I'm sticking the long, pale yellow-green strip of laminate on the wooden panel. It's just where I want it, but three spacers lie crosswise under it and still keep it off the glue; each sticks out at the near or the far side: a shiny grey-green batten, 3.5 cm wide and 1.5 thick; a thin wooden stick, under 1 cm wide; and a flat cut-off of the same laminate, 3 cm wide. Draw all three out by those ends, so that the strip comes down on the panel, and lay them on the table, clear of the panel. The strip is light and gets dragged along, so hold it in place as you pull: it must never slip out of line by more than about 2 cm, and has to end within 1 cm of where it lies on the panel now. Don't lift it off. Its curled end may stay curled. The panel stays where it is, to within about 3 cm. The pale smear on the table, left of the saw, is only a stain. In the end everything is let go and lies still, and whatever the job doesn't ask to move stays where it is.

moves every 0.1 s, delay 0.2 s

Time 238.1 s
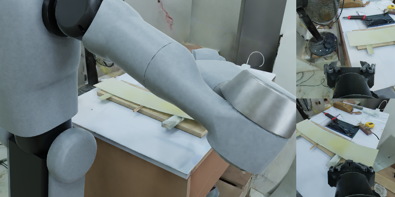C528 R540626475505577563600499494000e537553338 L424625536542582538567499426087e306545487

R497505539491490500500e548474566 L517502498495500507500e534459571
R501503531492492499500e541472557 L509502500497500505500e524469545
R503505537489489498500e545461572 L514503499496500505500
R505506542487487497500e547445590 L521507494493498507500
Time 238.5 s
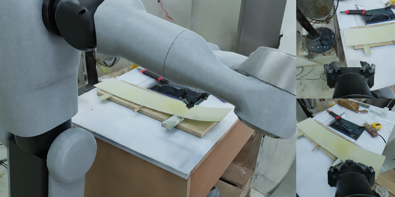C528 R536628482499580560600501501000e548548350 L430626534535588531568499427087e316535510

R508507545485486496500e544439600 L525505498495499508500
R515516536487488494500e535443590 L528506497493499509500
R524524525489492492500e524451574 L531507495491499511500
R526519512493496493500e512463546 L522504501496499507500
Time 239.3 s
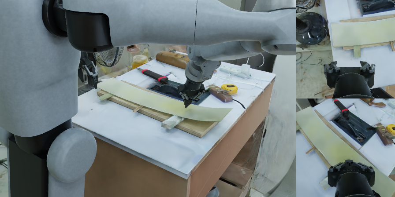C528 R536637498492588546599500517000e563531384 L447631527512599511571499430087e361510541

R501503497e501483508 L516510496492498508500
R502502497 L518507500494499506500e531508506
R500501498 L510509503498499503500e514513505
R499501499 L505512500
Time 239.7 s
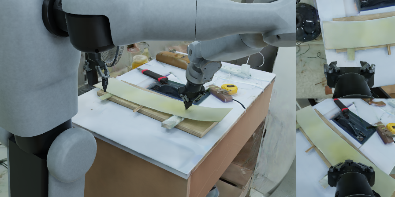C528 R537638497492588547599500517000e563527385 L455633526502600502572500431087e378509545

R500501499e500487508 L503512499
R500501498e500484509 L503509500
R501501498 L503507499
R501502498 L502506499e501512502
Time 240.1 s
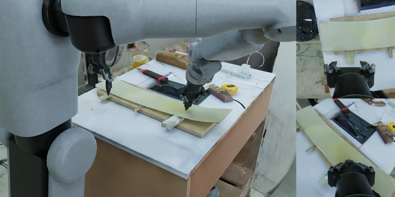C528 R537638497492588547599501516000e563525386 L457638527500600501572500431087e382513546

R500502499 L502506499e499513502
R500502498e500489508 L502506499
R500502498e499486510 L502506500
R501501498 L502504500
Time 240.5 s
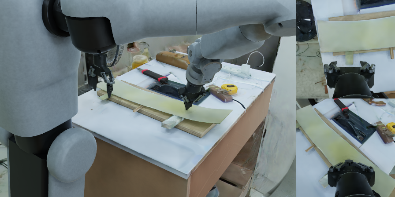C528 R537638497492588547599500517000e563523388 L458640526500600501572500431087e383516547

R501501498 L501502500
R500502498 Le499506501
R500501499 Le499506501
hold
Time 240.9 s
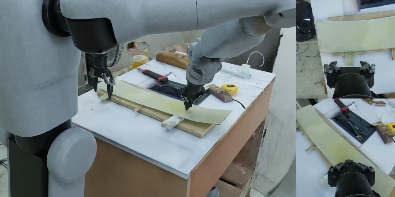C528 R537638496492588547599500517000e563520390 L458641526500600501572500431087e383517547

hold
hold
hold
hold
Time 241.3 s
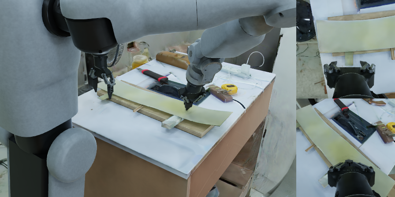C528 R537639496492588547599500517000e563520390 L458641526500600501572500431087e383518547

R500502498 L499504499499500501460
R500503497 L498508498499501501460
R501503497 L499506498500501500460
R501502497e500496503 L499502498500500500460
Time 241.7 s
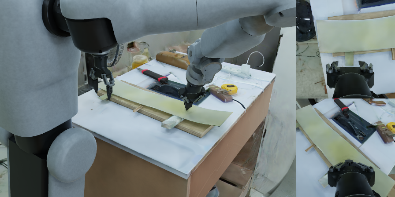C528 R537639496492588547599500517000e563519390 L458642526500600500572500431068e383518547

R500502497e500496503 L500501498500500500470
R500503497 L499501498500500500482
R500503498 L499501498500500500486
R500502498 L499501498500500500486
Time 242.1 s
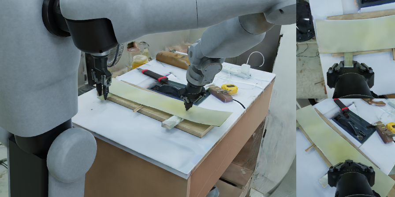C528 R537639496492588547599500517000e563519390 L458643526500600501572500431031e383519547

R500502498 L491501491500500500486
R500502498 L483501483
R500502498 L476500475
R500502498e499492507 L474499473e478509499
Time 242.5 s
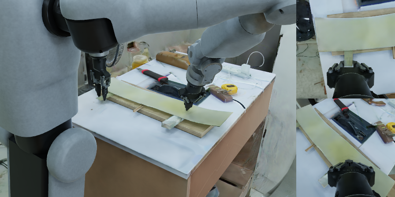C528 R537639496492588547599500517000e563518390 L456643524501600501572500431031e382520547

R500502498e499490508 L482499480e482511499
R500502497 L483499478
R500502497 L481498477
R500502497 L481499478
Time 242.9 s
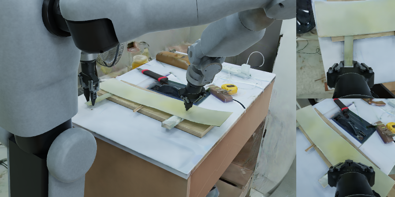C528 R537639496492588547599500517000e563516392 L447644515500600501572501431031e375522547

R500502498e499493506 L483500481
R500502498e499492508 L485500484
R500502497 L486500485
R500502497 L489499488
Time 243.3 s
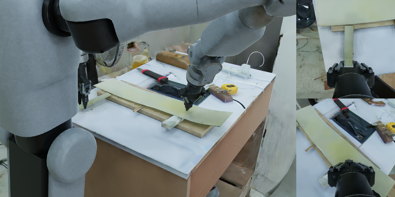C528 R537639496492588547599500517000e563515393 L440643508501600501572500431031e370523546

R500502498 L491500491
R500502498 L494500494
R500501499 L496502496
R499500500e499492508 L496503497
